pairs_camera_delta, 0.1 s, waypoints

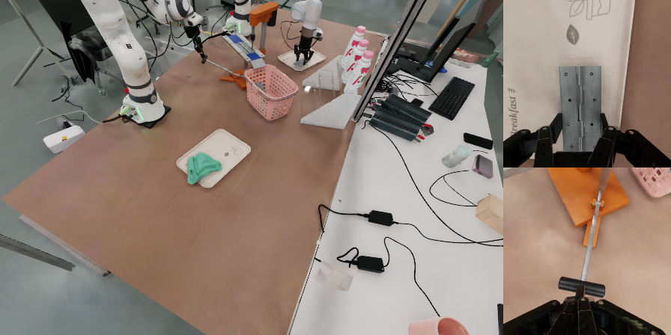R -283 -650 1330, 24 60 76, 9 77 -63, 0. L 334 -716 1551, -5 58 81, 71 60 -38, 56. Camera 858, 5 -58 -81

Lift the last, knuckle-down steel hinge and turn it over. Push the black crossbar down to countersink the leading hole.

R: position x=-6 y=+11 z=+17 rotation rx=+0.6 ry=+0.9 rz=-1.1 | L: position x=-1 y=-13 z=-16 rotation rx=+0.3 ry=-0.2 rz=-0.1 grip=-40
